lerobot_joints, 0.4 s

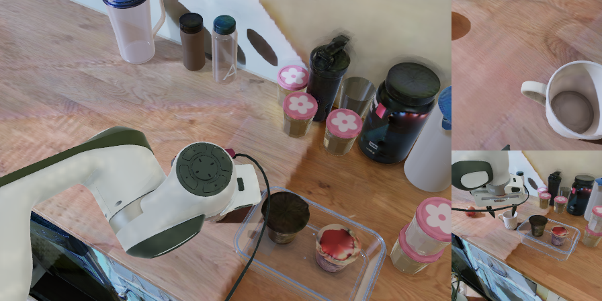R joints -20 -42 13 -162 32 132 -23, 377 -3 132, 27 22 -94, 64 -77 0, 78. Camera 41 -239 882, 52 28 -81, 48 -88 0
{"j1.pos": -19.9, "j2.pos": -42.1, "j3.pos": 13.0, "j4.pos": -162.2, "j5.pos": 32.1, "j6.pos": 132.3, "j7.pos": -22.9, "grip.pos": 98}

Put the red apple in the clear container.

{"j1.pos": -16.5, "j2.pos": -39.0, "j3.pos": 20.2, "j4.pos": -157.4, "j5.pos": 30.1, "j6.pos": 129.1, "j7.pos": -18.5, "grip.pos": 100}
